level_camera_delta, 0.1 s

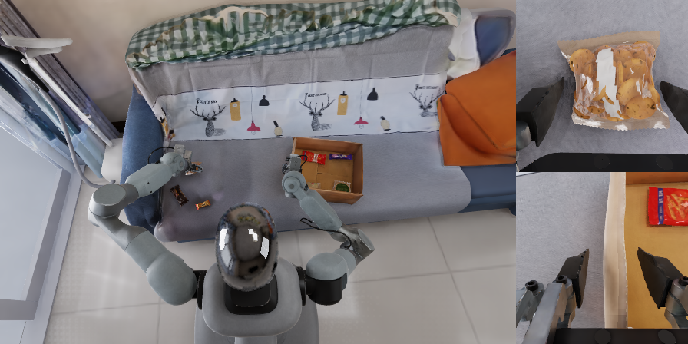R 150 1223 673, 7 73 68, 99 3 -14, 44. L -368 1301 694, 5 92 38, 99 0 -14, 85. Camera 1313, -1 89 46, 100 1 0

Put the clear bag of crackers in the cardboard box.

R499500500500500500492 L500500500500501500492
